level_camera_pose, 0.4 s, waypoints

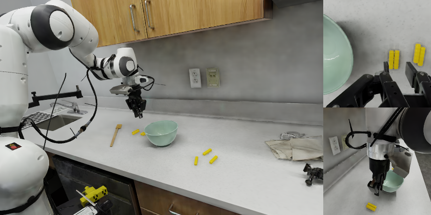R -175 348 969, 0 100 -1, -76 1 65, 31. Camera 473, -5 31 95, 99 15 0
R456587492500600499424501565031

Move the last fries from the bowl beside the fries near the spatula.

R456587493500600500424500565030
